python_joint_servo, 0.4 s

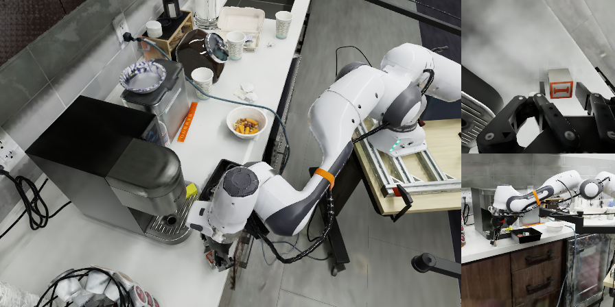R joints 32 62 3 -50 -6 127 9, 720 466 27, 22 11 -97, -44 90 0, 48. Camera 684 716 833, -4 -60 -80, -100 7 0
arm.servo_j([0.558, 1.088, 0.044, -0.868, -0.113, 2.210, 0.154])
arm.gripper.move(0.048)

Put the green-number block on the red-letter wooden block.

arm.servo_j([0.543, 0.891, 0.051, -1.061, -0.111, 2.192, 0.132])
